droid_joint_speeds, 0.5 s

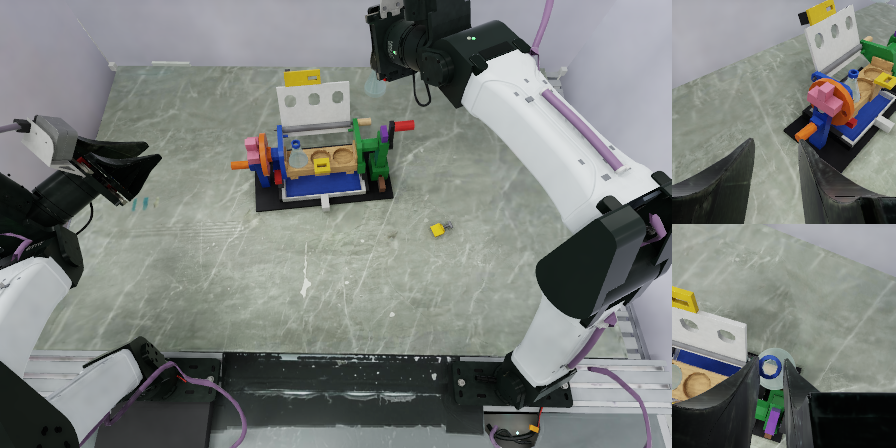R joints 27 112 108 -29 3 2, 497 -65 263, 78 34 -53, 40 -92 0, 17. L joints 28 67 29 38 66 1, 330 304 232, 79 -61 0, -61 -79 0, 32. Camera 1 -1 720, 39 1 -92, 1 -100 0

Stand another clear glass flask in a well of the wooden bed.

[0.31, 0.07, -0.26, 0.24, -0.01, 0.03, 1.00, 0.00, 0.00, 0.00, 0.00, 0.00, 0.00, 0.65]
